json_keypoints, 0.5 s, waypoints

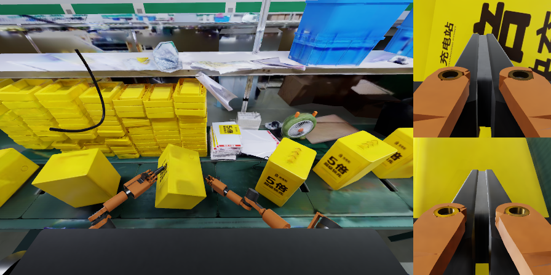R 531 38 98, 65 74 -17, -6 -17 -98, 0. L 489 259 241, 80 -55 -24, -59 -80 -13, 0. Base. Camera 54 0 921, 71 1 -70, 0 -100 -1
{"right": {"points": [453.1, -50.9, 118.1, 531.7, 39.8, 108.1, 530.6, 36.4, 88.4]}, "left": {"points": [392.9, 325.2, 269.5, 483.0, 251.1, 239.6, 494.7, 267.1, 242.1]}, "base": [0.0, 0.0, 0.000]}

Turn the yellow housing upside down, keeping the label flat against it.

{"right": {"points": [451.9, -45.4, 120.7, 530.4, 45.3, 110.8, 529.2, 42.0, 91.1]}, "left": {"points": [390.8, 335.5, 262.6, 480.7, 261.4, 232.1, 492.5, 277.4, 234.5]}, "base": [0.0, 0.0, -0.001]}
